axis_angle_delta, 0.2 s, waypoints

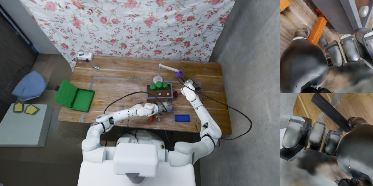R 625 -430 82, -8 -36 -93, -100 4 7, 18, tips 32 -144 243, 32 -172 242, 29 -143 144, 51 -139 138, 63 -148 117. L 497 -213 20, 65 6 -76, 19 -98 8, 36, tips -46 146 230, -44 193 230, -14 157 133, 6 159 130, 24 168 117. Camera -83 -30 1392, 45 3 -89, 4 -100 -1

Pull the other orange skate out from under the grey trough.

right position: -0.2 2.3 -0.4; rotation: 0.81 0.03 0.58 0.7; gripper: 0.0; index: 0.0 0.0 0.0; little: 0.0 0.0 0.0
left position: -0.2 0.0 -0.5; rotation: 0.15 0.22 -0.96 0.2; gripper: 0.0; thumb: 0.6 1.1 -0.4; index: 0.4 -1.2 -0.3
